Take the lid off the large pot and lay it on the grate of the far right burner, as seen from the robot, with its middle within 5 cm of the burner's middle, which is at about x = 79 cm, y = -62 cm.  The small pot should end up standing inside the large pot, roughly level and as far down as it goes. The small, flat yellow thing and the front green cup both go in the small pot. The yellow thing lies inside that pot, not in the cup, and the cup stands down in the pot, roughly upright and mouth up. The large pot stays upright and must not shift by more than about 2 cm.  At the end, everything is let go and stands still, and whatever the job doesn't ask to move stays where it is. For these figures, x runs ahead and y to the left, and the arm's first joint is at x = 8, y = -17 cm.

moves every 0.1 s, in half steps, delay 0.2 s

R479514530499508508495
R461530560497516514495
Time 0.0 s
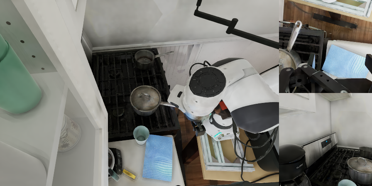C556 R554648318521596519522514404089e652583345

R434550603495526524490
R419562635494534530493
R414570653494536536486
R414572657496536537492
R415570655496536537486
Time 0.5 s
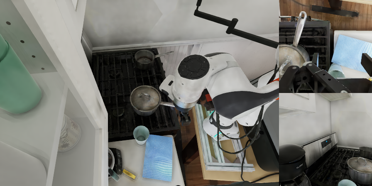C556 R542657333511599512506512401077e652583345

R416570654496536537493
R414568653496536537488
R412570652496536535493
R416568643497534533489
R420564632497532529494
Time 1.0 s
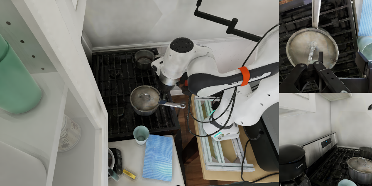C556 R525670361489599507479504402056e649582344

R446544590499520519500
R468526552501512509500
R485508522503504503500
R492498510
R494492509
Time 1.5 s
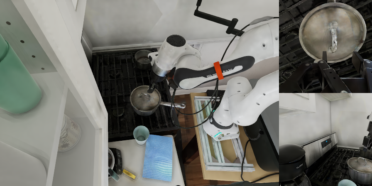C556 R515679377478597506467499406050e640580345

R494492509
R497494507
R500496506
R500498504
hold
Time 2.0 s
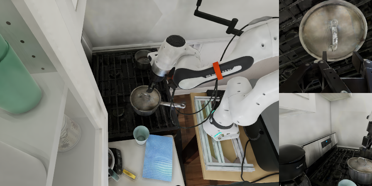C556 R514678378477597507467499406050e640580345

hold
hold
hold
hold
R490536503500498500490
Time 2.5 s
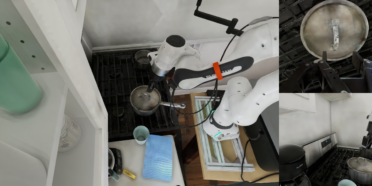C556 R514678378477597508466500406049e638579345

R481574503500496500490
R476604505500496500493
R476622505
R480608507
R482586508
R489552506
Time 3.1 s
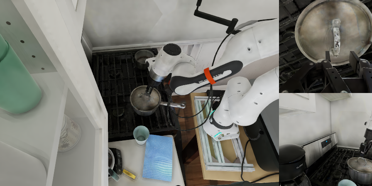C556 R510693378476597508467500406040e630578347

R496526505
R498508504500500500460
R500502504500500500460
R500500504500500500462
R500502504500500500472
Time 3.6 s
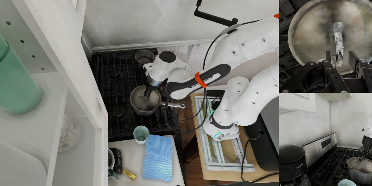C556 R509698379477597508467500406024e623578349

R500502504500500500481
R501502503500498500490
R501502503500498500491
R502502501500498500491
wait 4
R503490497
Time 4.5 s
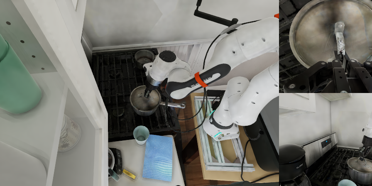C556 R509698379477597508467500406010e623578349

R506478496
R511456494
R516434492
R516436492
R513446490
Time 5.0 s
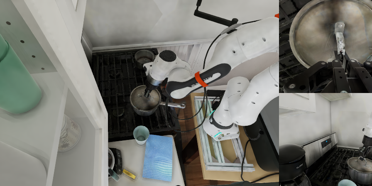C556 R510696380477597508468500405010e625578348

R508462490
R506476490
R506482490
R506484491
R503484493
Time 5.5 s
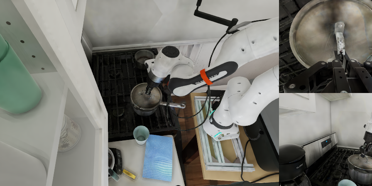C556 R511692379476597509468500405010e630578347

R500484494
R499490497
R498496499
hold
hold
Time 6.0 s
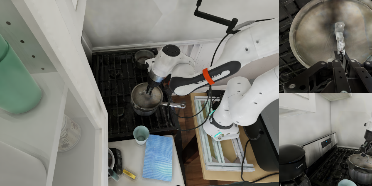C556 R512689378477597508468501405010e631578347

R498504499
R475502529
R452502560
R422500602
R399504632
R383510649
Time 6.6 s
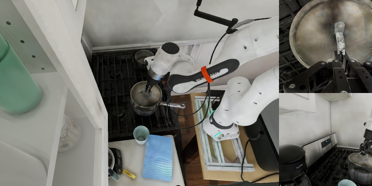C556 R508688384476597508468500405010e626578349

R376516657
R372524660
R370532659
R370544659
R373556658
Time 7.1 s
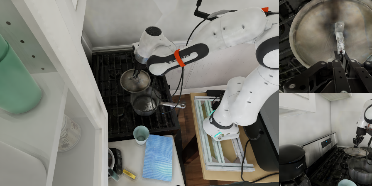C556 R490687411475597508467500406010e604581357

R376570657
R377582657
R378590656
R379596654
R379596649
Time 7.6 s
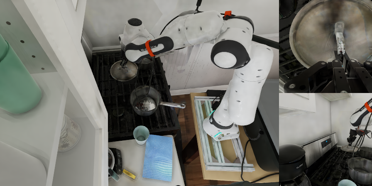C556 R470695437477597509467501405010e579594368

R380596646
R398598623
R415600603
R439596570
R458590545
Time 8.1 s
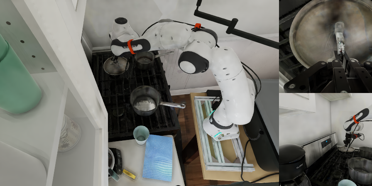C556 R453711460479597509468502405010e561618382

R473574528
R484562517
R491540516496502505491
R496526516496502505491
R498518516496502505527
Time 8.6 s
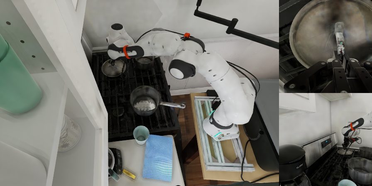C556 R449720463479597509469502405010e556629386

R500516515496502505527
R501520513494502504525
R505528509495502502516
R508532507493502501508
R508532507
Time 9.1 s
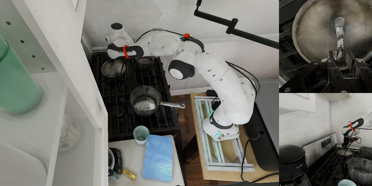C556 R448719464478597510468502405036e556631387

R504524506
R500512504
R496502500
R494496498
R496494498
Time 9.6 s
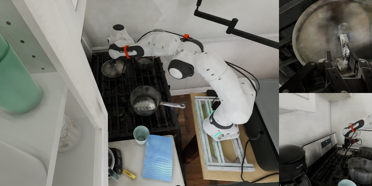C556 R449723465478597507468499405036e556633389

hold
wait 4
R518466499
R532430496
R581410507500508496500
R630402516497516492500
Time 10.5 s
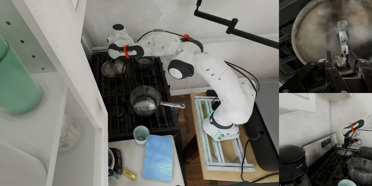C556 R449719466476597508467500405036e559628388

R673414521492528488500
R697430520487538484500
R708444516485546483500
R705450510483550484500
R702454509485550485500
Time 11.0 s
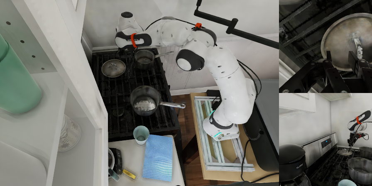C556 R472705475483598509454500411036e566614387

R697452509485550483500
R695452510485550483500
R693450514487550484500
R680454513490548483500
R668456512490544483500
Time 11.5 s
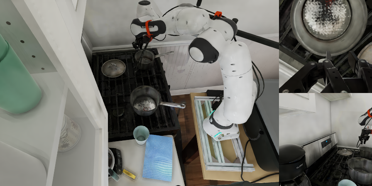C556 R506697482493600504429497429036e577602385

R615470499493532486500
R567482490495520491500
R533494483499510493500
R518500482500506494500
R515500485500504494500
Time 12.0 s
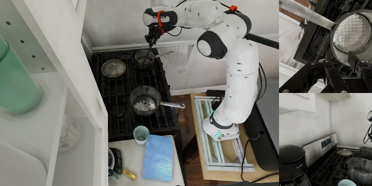C556 R525692486498600500418498443036e584597384

R514498486500504494500
R512494487
R509494489
R506494491
R504498495
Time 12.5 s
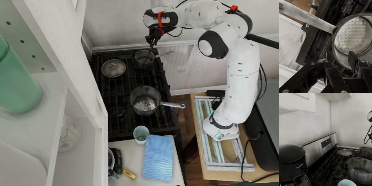C556 R526692484500600500417500445036e585596384

hold
hold
R498502504
R498502504
R498502504
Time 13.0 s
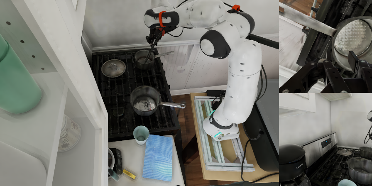C556 R527691483500600500417500445036e585596383

R498500504
R498500504
R498500504
R498500504
R498500504
R498500506
R498500504
R498500504
R498500504
R498500504
R494534510
R492568514500496500500
R489598517
R485616520
R487610516
R491598511501498507500
R493572508501500509500
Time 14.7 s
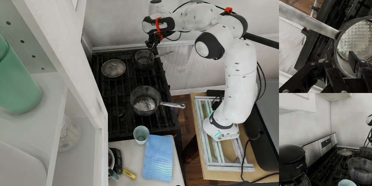C556 R526706485504600499418503444036e581600386

R494554504501500509500
R495528502501500509500
R496510500501500509500
R494502500500500511464
R494500500500500511464
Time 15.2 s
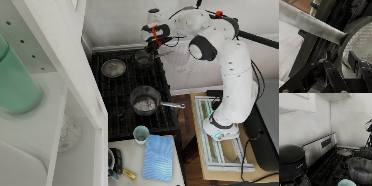C556 R526715486505600500418504443035e578604389

R496500500500500511467
R496500498501500509476
R496500498501500509486
R499500497500500506495
R501500498500500506495
